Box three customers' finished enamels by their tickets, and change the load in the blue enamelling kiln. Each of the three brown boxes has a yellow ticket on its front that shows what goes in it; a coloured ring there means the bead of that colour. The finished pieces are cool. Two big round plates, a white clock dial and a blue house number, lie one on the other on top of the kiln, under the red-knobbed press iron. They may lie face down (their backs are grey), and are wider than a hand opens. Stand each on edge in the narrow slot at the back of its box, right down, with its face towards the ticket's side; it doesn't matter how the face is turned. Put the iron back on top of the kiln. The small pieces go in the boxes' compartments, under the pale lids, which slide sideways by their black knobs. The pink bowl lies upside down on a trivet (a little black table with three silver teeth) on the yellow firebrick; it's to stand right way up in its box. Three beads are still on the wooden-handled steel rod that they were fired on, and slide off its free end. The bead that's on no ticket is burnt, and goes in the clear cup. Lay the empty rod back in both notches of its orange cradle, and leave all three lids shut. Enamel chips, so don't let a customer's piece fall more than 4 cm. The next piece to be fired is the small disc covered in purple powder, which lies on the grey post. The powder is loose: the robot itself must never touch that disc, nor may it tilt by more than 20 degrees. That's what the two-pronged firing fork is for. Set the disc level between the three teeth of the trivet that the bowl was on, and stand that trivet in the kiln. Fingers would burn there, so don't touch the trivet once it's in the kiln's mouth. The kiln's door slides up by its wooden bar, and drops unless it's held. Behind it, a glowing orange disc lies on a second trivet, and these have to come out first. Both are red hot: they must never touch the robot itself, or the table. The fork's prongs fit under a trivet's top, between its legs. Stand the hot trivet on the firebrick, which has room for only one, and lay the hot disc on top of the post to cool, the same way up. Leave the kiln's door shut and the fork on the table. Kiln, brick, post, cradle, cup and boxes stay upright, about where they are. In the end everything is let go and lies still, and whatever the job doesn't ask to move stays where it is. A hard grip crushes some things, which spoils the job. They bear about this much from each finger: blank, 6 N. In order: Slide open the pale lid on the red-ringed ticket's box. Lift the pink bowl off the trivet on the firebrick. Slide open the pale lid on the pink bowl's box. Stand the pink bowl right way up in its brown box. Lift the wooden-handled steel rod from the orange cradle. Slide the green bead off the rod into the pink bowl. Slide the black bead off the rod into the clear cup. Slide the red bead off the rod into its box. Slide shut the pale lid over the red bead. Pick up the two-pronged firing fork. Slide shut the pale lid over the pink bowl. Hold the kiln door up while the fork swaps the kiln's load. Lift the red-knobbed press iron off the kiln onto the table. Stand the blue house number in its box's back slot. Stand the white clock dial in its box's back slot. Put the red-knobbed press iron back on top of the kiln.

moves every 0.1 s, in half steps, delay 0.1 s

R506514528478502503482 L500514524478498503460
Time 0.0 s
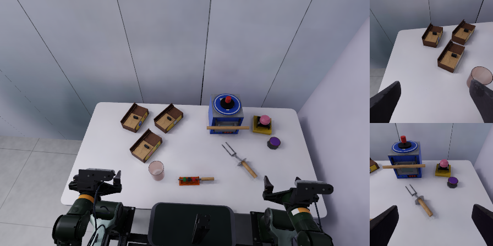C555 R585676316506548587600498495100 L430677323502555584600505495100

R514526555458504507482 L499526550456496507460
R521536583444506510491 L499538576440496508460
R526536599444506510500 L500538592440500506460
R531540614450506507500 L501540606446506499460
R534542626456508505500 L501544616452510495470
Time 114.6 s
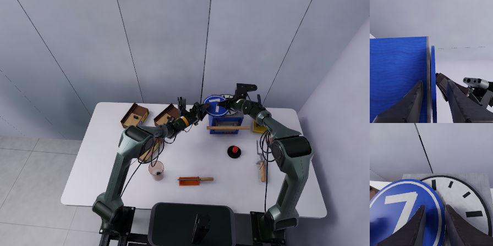C555 R554700421478569569597519512026 L531701416580499560499400500034

R506478498
R506482498
R504490498
R504496498
R502496498
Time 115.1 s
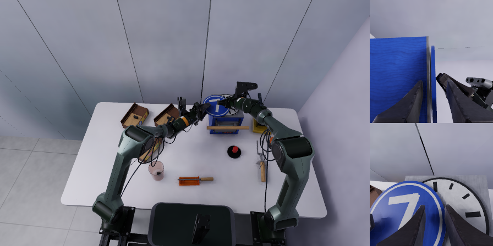C555 R554698421478570568597519513026 L531701416580499560499400500034

R504496498
R502496498
R502496500
hold
hold
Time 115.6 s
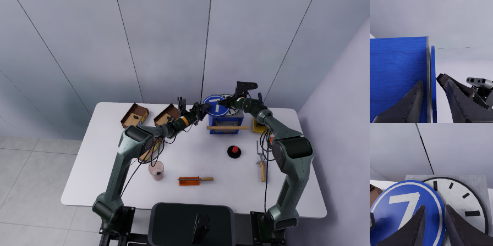C555 R554697421478570568597519513026 L531701416580499560499400500034

hold
hold
R536498504500502498500 L500500500500500500466
R570496506502502496500 L500500498500500500466
R595494510501504492500 L500498500500500500480
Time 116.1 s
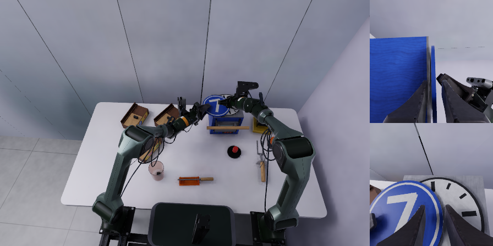C555 R557697421479570568598517513026 L531701416580499560499400500012

R601494510501504492500
R564500504 L486478501
R528500500 L472460502
R502514500 L439444494
R488530499 L411428488
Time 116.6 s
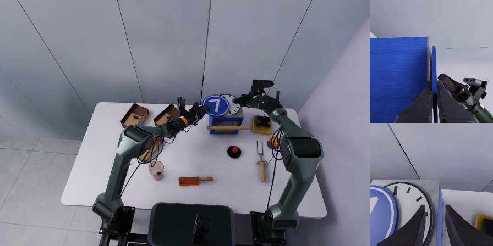C555 R573696423484570569599513510026 L530700416580501560500400502005

R488538499 L407432488509492511496
R490544499 L417440487515484523496
R492542501 L420456497523476541496
R492538501 L416472507525470555496
R494530500 L401484520524466565496
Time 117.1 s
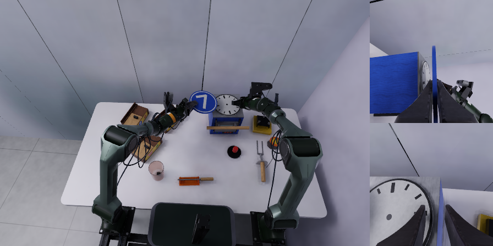C555 R572700423483570570598514510026 L513691414574509567517402495005

R494524498 L393490525522466569496
R494520498 L385494521517470571496
R494518498 L383498515513474571496
R484516497 L380500508507480574496
R472516496 L380504502503486576496
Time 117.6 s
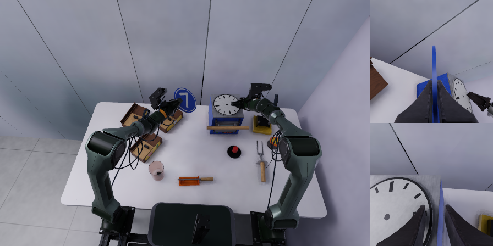C555 R572701423483570570598514511026 L493691418550531581563423491005

R462512494496498504500 L374502504495492576496
R459510493496498506500 L368502510491494577496
R461510492496498506500 L363498517486500571496
R459510493497498508500 L367492520486506565496
R468510494497500508500 L405486514489508543496
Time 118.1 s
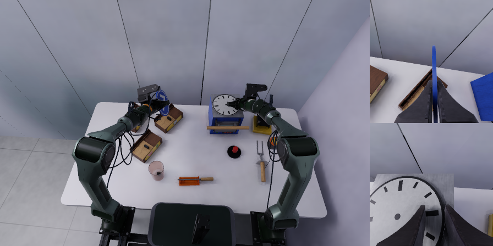C555 R566702423481570569598516511026 L468694419524557579594466496005

R468510494 L407486514486516537496
R464512494 L395488517482520537496
R457510493 L381490520480528535496
R457512493 L371500518478532533496
R457512493 L375508516482540525496
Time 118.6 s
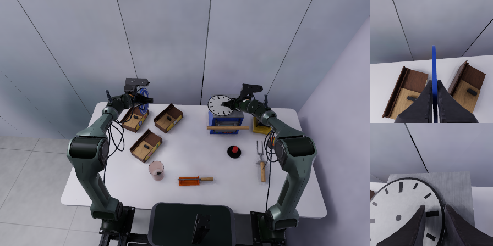C555 R560701422479569569597520511026 L446693423516572568598493484005

R459510493 L379512514483546519496
R470510494 L410532510491538511496
R482510497 L444552506494526506496
R496492500 L476540502498512500496
R502474502 L494522502
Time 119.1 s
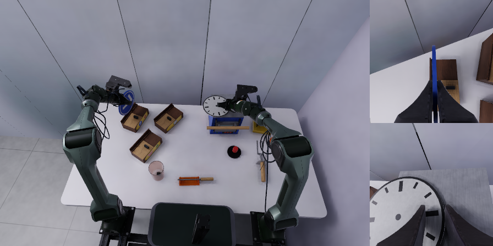C555 R555702421479570568598520510026 L426699426523579556592501461005

R502476500 L496502500
R500482500 L498498498
R500488500 L496498498
R500494500 L496498498
R498494500
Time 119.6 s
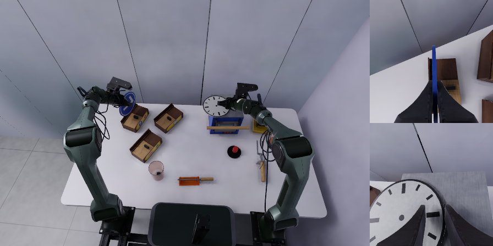C555 R555699421479570568598519511026 L426701426525579556591500459005

R498494498
R500494500
hold
hold
hold
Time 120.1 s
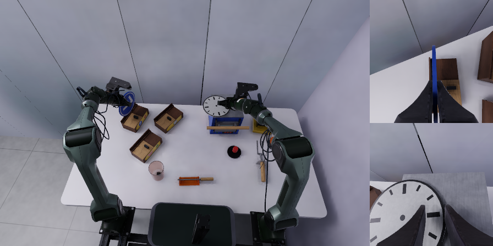C555 R555699421478570568597519511026 L426701426525579556591500459005

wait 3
L494500502
L490502505
L488502507
L487504509
L485506511
L487504511
L491502511
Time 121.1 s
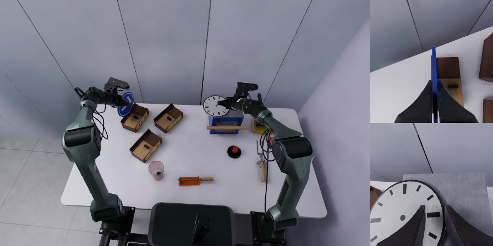C555 R555699421478570568597519511026 L423701426525579556592498461005

L495502508
L497500508
L497500508
L499506508
L499512508
L498510506
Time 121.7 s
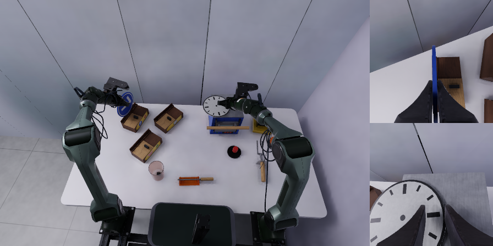C555 R555699421478570568597519511026 L423702426526579555592498460005

L500512506
L500518506
L500516504
L500520504
L500522504
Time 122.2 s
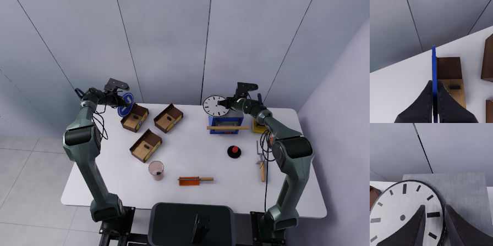C555 R555699421478570568597519511026 L423704427526579556592498460005

L498518504
L498514504
L498510502
L498508502
L498508502
L498508504
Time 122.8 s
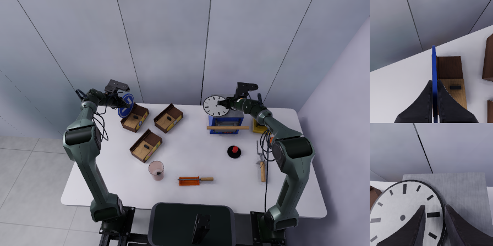C555 R555699421478570568597519511026 L423705427526579556592498460005

L498506504
L498504502
hold
hold
hold
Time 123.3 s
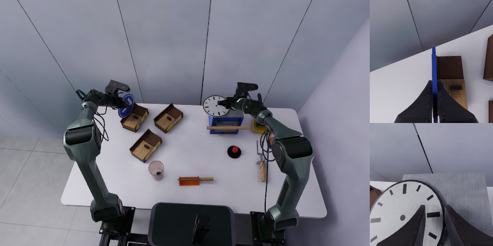C555 R555699421478570568597519511026 L423706427525579556592499460005

hold
R502484474502498496523 L500514502
R505466450502498494523 L500530502
R516476409501496490512 L502540502
R521496382501496488500 L502544500
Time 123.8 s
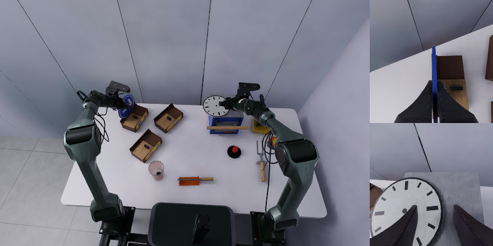C555 R556694416480570569598517512047 L423709427525579556592500460005

R520530376501494488500 L502538500500502500496
R519546389503494490500 L504530500
R518556403505494490500 L506522500
R516562411505496490500 L506520498
R516576411505496490500 L506512498
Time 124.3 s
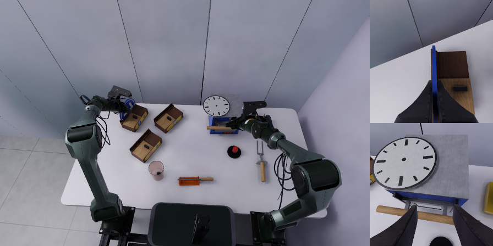C555 R561700392483571568598507517048 L423716427524579556591501459005

R520590407505496488500 L506506498
R520606409505494488500 L506504498498500498524
R521612413503494490500 L506504498498500498524
R512602431502494496500 L506504496498500498517
R506594443498496502500 L508504496
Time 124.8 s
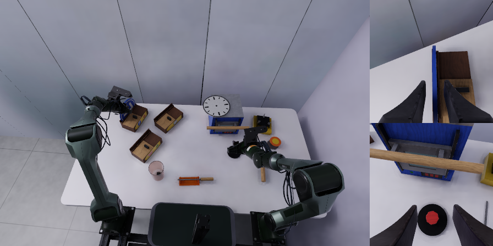C555 R566719373487571569598498520048 L422716428524578557592502460027

R502558468 L498480476
R501530484 L487456459
R502512494 L514442439498486498506
R504510494 L541436427498474498506
R503512492 L576454429504462496500
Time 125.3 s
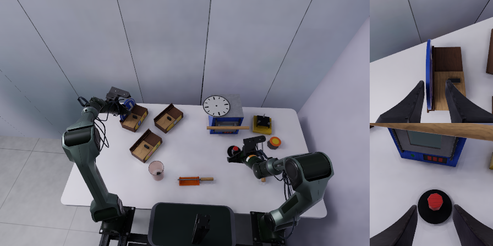C555 R566727369485570569597499523048 L423711421523579556593499463031

R503514492 L600472438510460493500
R503510492 L607484445517462487500
R502506496 L605486451525464480500
L608484463530470468500
L613480473534474460500
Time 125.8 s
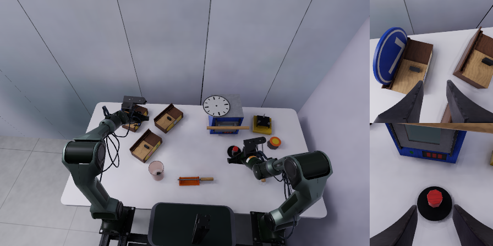C555 R566729368485571569598500522048 L445709407513575565599493487033

L619476482533482448500
L629472488530488436500
L644468495525498426500
L648472499519504423500
L646482501509508421500
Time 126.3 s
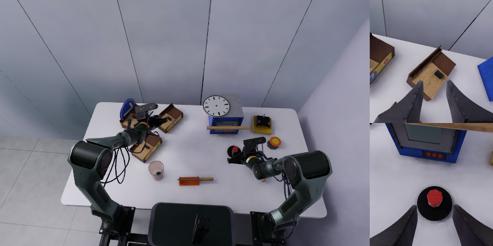C555 R566729368485571569598500522048 L470706404528554580591458496033

L646486501501514420500
L641486507495516420500
L639478517493518418500
L634474524491522420500
L628474524489524421500
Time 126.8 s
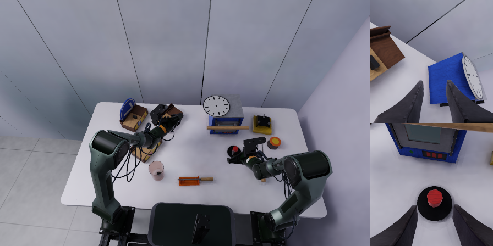C555 R566729368485571569598500522048 L498706406556532577555417495033

L624476522487528423500
L619476519485532425500
L610476523488530439500
L602476528491526454500
L582480529498516474500
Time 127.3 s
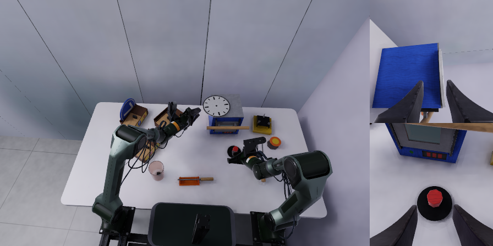C555 R566729368485571569598500522048 L521705412576506565508400500033

L566482528501510488500
L541488517502506496500
L521492509
L510496501
L506496500
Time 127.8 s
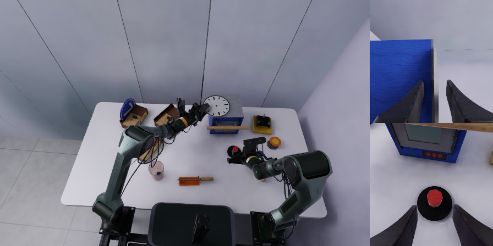C555 R566729368485571569598500522048 L530703417579500561499400501033

L506496500
L506494500
L506496498
L504498498
hold
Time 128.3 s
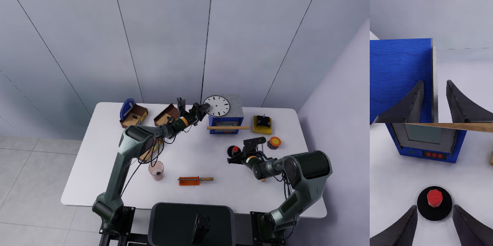C555 R566729368485571569598500522048 L531703417580500560499400501033

hold
L502498500502500500467
L500498500502500500467
L500500500500500500481
hold
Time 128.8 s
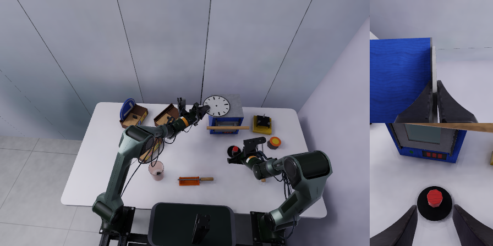C555 R566729368485571569598500522048 L531703417580500560499400501005

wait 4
L482480501
L466460502
L438430502
L416402503
L424392509508490507496
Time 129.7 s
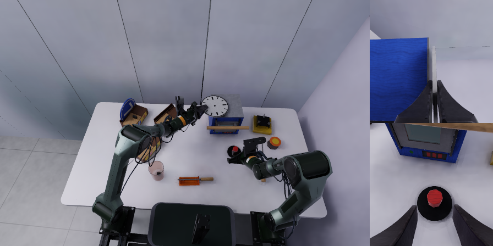C555 R566729368485571569598500522048 L527699416581503559502400502005

L446398509515484519496
L455430515523476541496
L451456519528472556496
L441478522528470566496
L433488524526470570496
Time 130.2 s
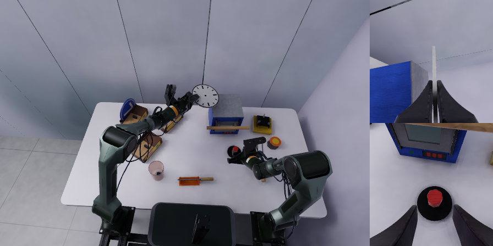C555 R566729368485571569598500522048 L515685420571513569527404490005

L431494520523476575496
L429496515517482577496
L428500507511492579496
L428498503507498580496
L428496505503506576496
